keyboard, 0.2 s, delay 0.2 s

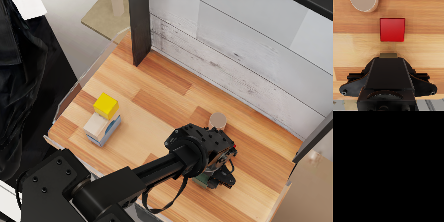R 62 752 180, 1 100 0, 84 -1 -54, 28. Camera 773, 0 93 36, 100 0 0

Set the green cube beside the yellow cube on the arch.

> a18 r16 w5 k1 l1 x10
